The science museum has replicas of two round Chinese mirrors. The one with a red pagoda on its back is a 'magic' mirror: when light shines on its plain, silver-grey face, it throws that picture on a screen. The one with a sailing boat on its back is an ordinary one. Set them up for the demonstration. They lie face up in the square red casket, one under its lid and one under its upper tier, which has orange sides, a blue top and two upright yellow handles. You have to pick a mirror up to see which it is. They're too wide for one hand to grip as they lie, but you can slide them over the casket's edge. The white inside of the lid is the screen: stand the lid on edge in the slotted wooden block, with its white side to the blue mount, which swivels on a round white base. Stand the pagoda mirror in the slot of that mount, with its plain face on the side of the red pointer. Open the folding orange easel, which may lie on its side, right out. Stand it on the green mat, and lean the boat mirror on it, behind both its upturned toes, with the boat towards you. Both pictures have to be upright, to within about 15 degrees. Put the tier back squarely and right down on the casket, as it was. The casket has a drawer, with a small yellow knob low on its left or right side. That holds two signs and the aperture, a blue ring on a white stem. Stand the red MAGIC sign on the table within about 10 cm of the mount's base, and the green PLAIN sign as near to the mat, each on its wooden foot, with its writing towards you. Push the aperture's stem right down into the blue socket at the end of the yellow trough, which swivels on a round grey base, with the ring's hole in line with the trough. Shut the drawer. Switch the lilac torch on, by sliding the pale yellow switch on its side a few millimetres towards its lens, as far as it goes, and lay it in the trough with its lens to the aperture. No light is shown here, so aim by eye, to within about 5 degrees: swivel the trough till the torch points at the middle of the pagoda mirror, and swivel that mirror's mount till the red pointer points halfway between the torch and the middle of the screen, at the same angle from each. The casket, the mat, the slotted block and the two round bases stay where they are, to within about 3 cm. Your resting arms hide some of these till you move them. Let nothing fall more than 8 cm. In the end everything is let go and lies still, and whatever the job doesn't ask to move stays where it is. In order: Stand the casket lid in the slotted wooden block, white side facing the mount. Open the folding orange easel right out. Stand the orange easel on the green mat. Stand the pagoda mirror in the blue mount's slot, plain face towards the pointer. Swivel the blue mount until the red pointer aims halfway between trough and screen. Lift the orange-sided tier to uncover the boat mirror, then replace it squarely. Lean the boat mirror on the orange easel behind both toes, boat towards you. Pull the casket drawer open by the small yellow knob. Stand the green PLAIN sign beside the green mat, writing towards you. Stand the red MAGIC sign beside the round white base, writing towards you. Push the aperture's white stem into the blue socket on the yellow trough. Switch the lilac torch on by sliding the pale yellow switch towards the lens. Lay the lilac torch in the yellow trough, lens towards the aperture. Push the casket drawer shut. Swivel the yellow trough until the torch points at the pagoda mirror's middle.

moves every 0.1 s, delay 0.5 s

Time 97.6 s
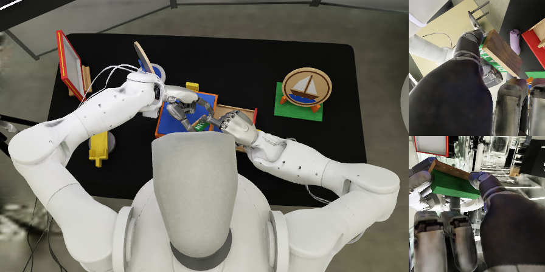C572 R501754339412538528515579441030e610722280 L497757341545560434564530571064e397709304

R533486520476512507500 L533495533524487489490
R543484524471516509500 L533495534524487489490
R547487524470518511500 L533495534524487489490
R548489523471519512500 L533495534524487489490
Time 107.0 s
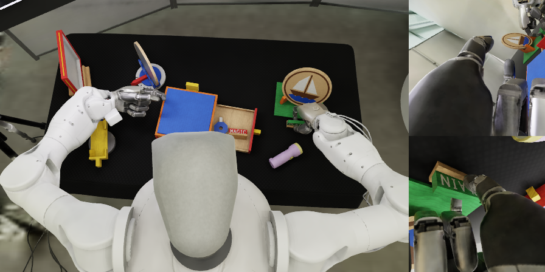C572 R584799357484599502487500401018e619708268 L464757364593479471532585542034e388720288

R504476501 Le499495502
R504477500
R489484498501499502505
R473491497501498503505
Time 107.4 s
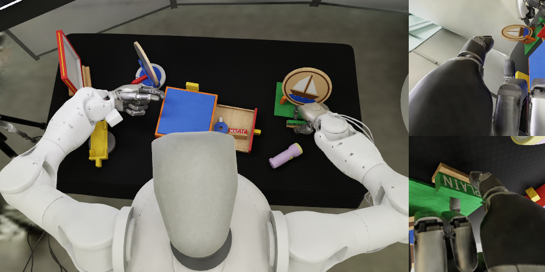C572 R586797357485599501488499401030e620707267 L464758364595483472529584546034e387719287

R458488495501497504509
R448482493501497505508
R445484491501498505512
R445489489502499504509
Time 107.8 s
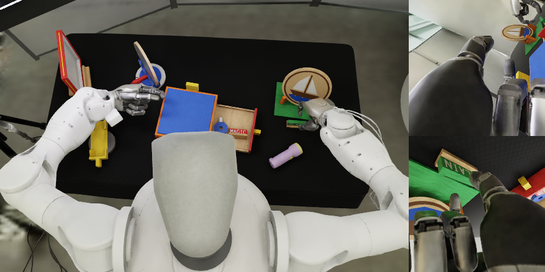C572 R585788357484599501489500401033e621704264 L464758364595482473529584546034e387718288

R445503487502501504506
R447515486502503504500
R460518487501503502500
R473517491501502501500
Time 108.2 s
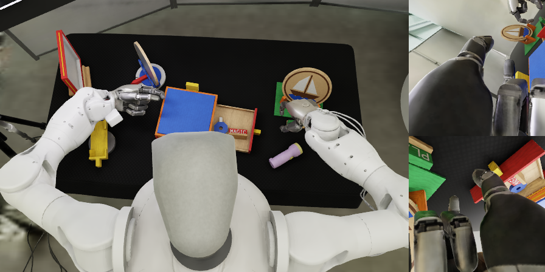C572 R564782353477597502492500400045e620705266 L464758364595483472529584546034e387718288

R487509496
R497502499
hold
hold
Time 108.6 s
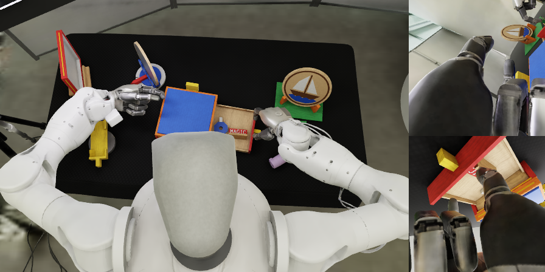C572 R543787347473596505489502401050e618710271 L464758364595483472529584546034e387718288

R496512502
R492524503
R493521501
R495514501
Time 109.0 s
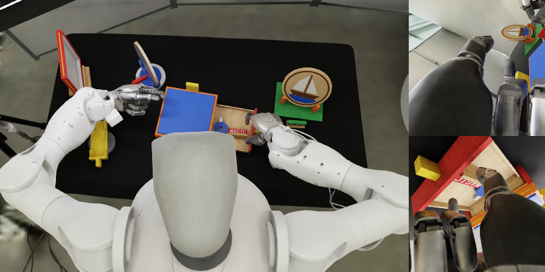C572 R540789346472596506488503401050e616713274 L464758364595483473529584546034e387718288

R495506502500500501484
R494500502500500501484
R496499501500500500460
R499500500500500500465
R500500500500500500472
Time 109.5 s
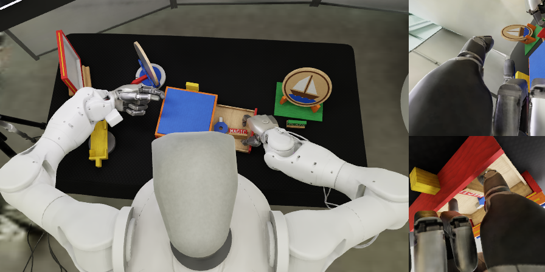C572 R537797347473596506488503401050e614716277 L464758364595483473529584546034e387718288

R500500500500500500472
R500500500500500500472
hold
hold
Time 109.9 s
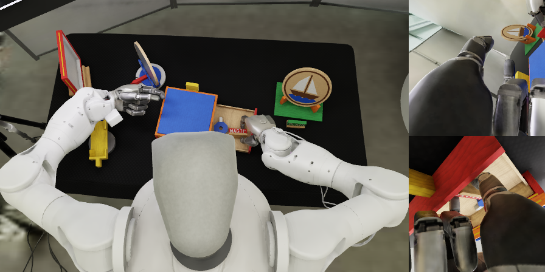C572 R536797347472596506488503401031e613717278 L464758364595483473529584546034e386717287

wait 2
R500489500 L504498495503496506500
R500478500 L508495490506492512500
R506470500 L523498497505498510500
R512467499 L539503506503505506500
R492468513507488497490 L538505509502505502500
R469471527515476494490 L528506511501503500500
R457470528519472493490 L514503506
R453469525520471493490 L504500500
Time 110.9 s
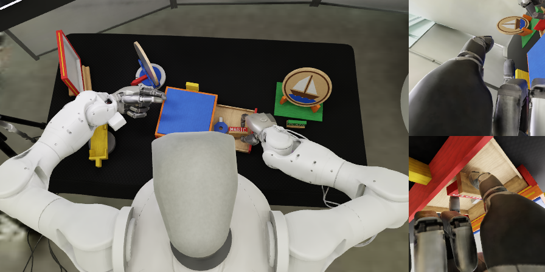C572 R536789347472596506488503401031e614714277 L469757363597496477516584552034e385716286

R453468521520471492490
R454467518520472491490 Le500494503
R456466518521473490490 Le500494504
R458466518522473489490
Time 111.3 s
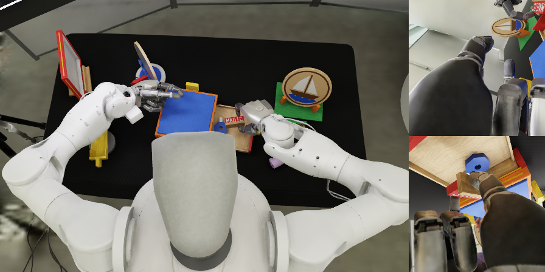C572 R527776356476596517518521404031e613711281 L481759367596498472517583553034e390719293

R469474514517479491490
R480481511512485494490
R490490506506493497490
R497497501e498494503
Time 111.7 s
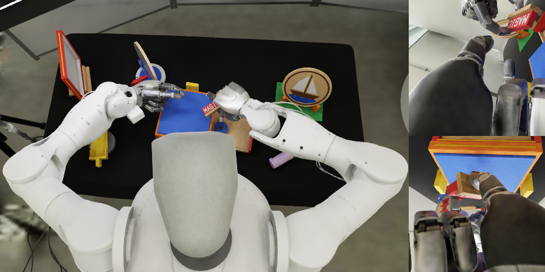C572 R507762364477590537559543432031e605709293 L481759367596498472517583552034e391718293

Re500495502
hold
hold
hold
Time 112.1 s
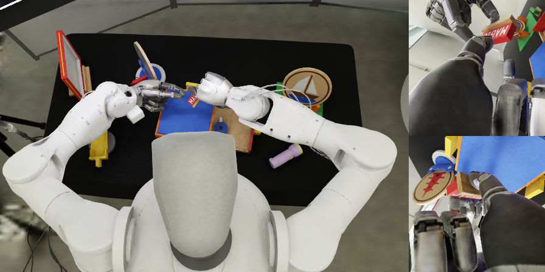C572 R497753369476584548577547456031e600706300 L481759367596498472517583552034e391718294

hold
hold
L513499497500499498500
L526498494501498497500
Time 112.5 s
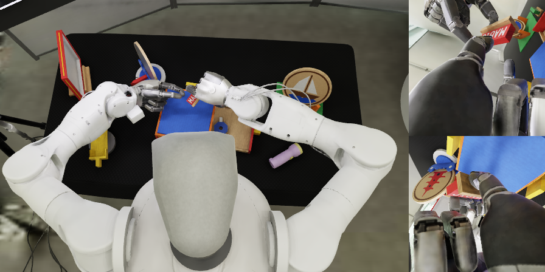C572 R497753369476584548577547456031e599705301 L481759367596498472517583552034e391718294

L523499493
L515500495
L510499500500500500483
L507498503500500500483
L503498502500500500480
L501500500500500500486
L500501500500500500492
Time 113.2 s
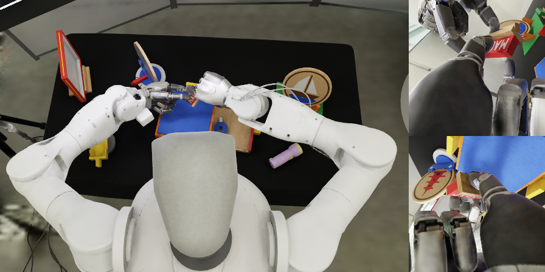C572 R497753369476584548577547456031e599705301 L489758365596496474518583554034e392720295

L500500500500500500492
L500500500500500500492
hold
hold
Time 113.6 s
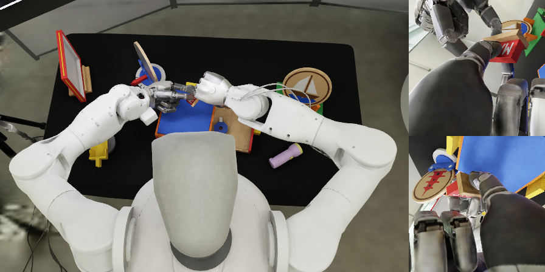C572 R497753368476584548577547456031e599705301 L491757366596496474518582554011e393720296

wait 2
R500500501500500500514
R501500501500500500508
R502500501500500500514
R502500502500500500509
R502499502500500500513e499490502
R502499502500500500510e499488503
R503490496500500500505
R505483490
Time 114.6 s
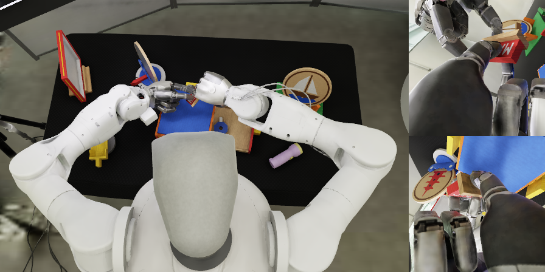C572 R497753369476584548577547456038e599704301 L491758366597496474518582554011e393720296

R506481489 L489503499506501507492
R506482489 L477506499512502514492
R508495492497505502505 L459510500519503522492
R510509494493509505505 L448513500524503528492
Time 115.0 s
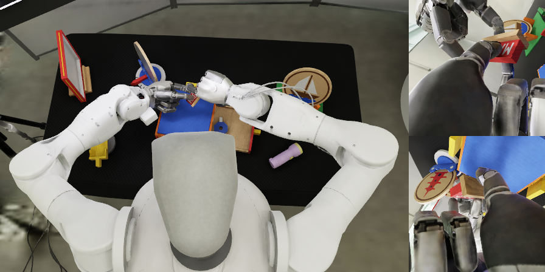C572 R498752368476584548576547456050e600701301 L491758366597496474518582554011e393719295

R514518492489513506508 L443516504525502529492
R518521492487516507507e508506489 L442518506525503528492
R521526491486518508511 L446522512526503528492
R523530490485520508508 L450526518527503528492
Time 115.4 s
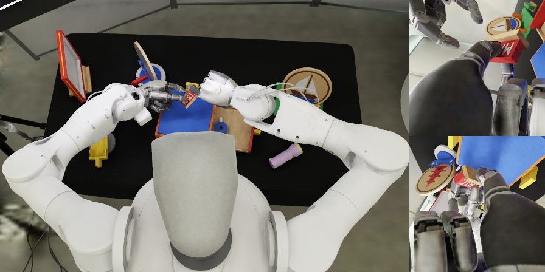C572 R501745364476585547574547453052e604699297 L481761364594521472504574567011e388715292

R523534490483520508511 L461531528526503527492
R523535491483520507508 L470536537526502526492
R520537492483519507508 L492538526515502514493
R517539492482519508506 L508538514503501503493
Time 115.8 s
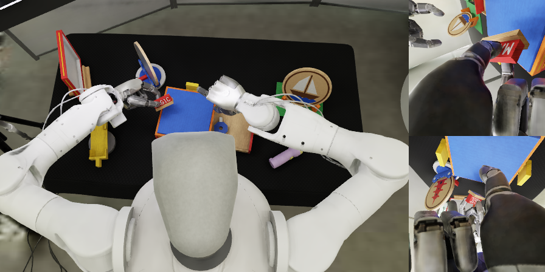C572 R508754361476590536555543429064e608702292 L457769367572568486481539590011e382708285

R514537493484518507505 L511529509
R510535494486516507500 L509521506
R505529495488512506500 L505510503
R502524497491509505500 L503502500
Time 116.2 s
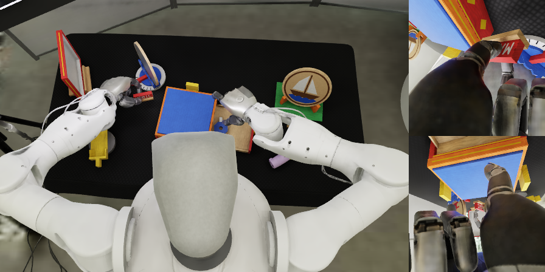C572 R518770357474595519526526407076e610707288 L444784379543589510477500597011e384711287

R501512499496505503500
R500503499
hold
hold
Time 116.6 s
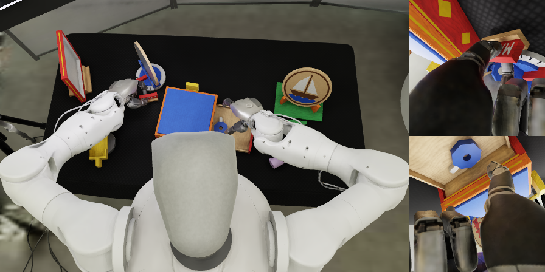C572 R523784354468595505501505400080e609712287 L447794382543590510477500597011e388716292

L500505500500498499493
L501511499500496498493
L501511499500497499493
L500509499
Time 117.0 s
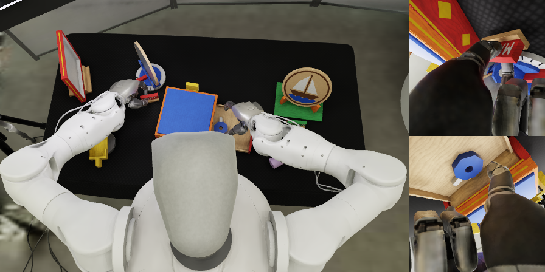C572 R523787354466594503497502400080e609714287 L447794382543590510477500597011e389716292

L499505500
hold
hold
hold
R496511500 L500501499500500500514
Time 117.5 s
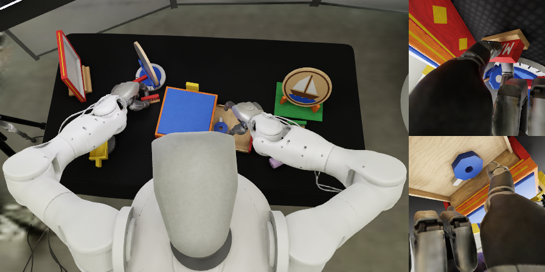C572 R523787354466594503497502400080e609714287 L447798382544589512474500596011e390718292

R493523500499499500500 L500500499500500500508
R492524500 L498500499500500500510
R493520500500498500500 L496500499500500500507
R495514499 L497499498500500500511
R496509500 L497499498500500500508
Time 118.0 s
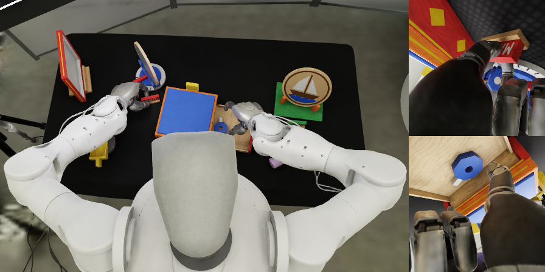C572 R522789354465594503496502400080e608715288 L447798382544589513474499596011e390718292

R496503501500500500489 L494490498
R496499502500500500489 L491481498
R499500502500500500460 L488479499
R500500501500500500460 L489480499
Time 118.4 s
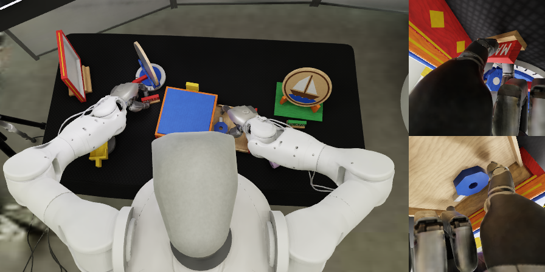C572 R519798354466594501498501400080e604719290 L446798381544589512474500597024e389718291

R501500500500501499460 L494488500
R501500500500501499460 L498497500
R501500501500500500460
hold
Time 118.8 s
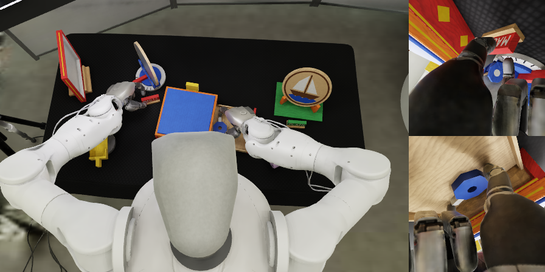C572 R518798354465594501499501400067e603720291 L443792380544589512474500597026e386715289

hold
hold
R503490499 L498489496
R505481499 L496478492
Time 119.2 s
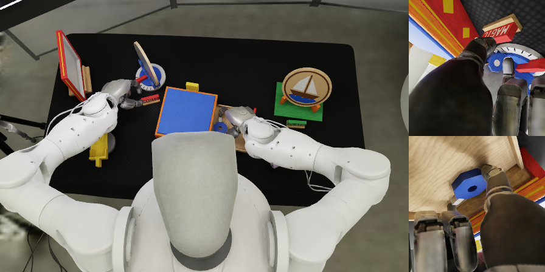C572 R518798354465594501498501400067e603719291 L442789380544589512474500597026e385713288

R504476499 L497475488494496492505
R503474499499499501490 L501476484489491485505
R502471500499499503490 L503480483485488479508
R500469499499499504490 L504485483481486474507
R490469500497498508490 L504487483480486472509
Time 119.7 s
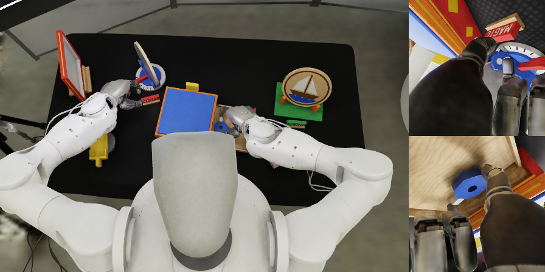C572 R519794354466594501498501400067e605717290 L441785378544589512474500597026e383711285

R480469501495497512490 L503487483480487472507
R474471501494496514490 L502487483480487472509
R471474502493495515490 L502487483480487472507
R467480503493495515490 L501487483480487472509
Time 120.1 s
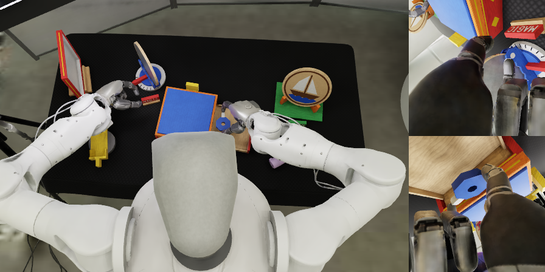C572 R520782354463593499499499400067e608713288 L443776371570572504463532587036e379707279

R463484503493496516490 L501488484481487472507
R460489503493496516490 L503489484481487472508
R460492504494495515490 L504489484480487472506
R459493503494495514490 L505491485481487472509
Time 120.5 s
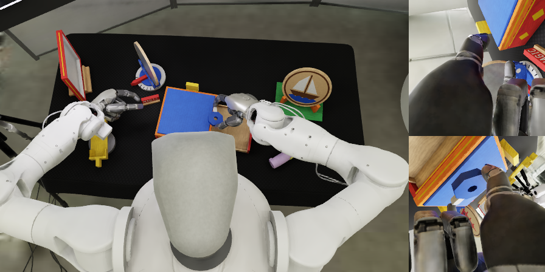C572 R510770354445583488506489401067e607712290 L445770364594535504470571564047e377706273

R459494504493496514490 L507492486481487472507
R459494504493496514490 L510493486481487471500
R459493503493495514490 L512493487481487471500
R464493502494496513490 L515495488481487471500
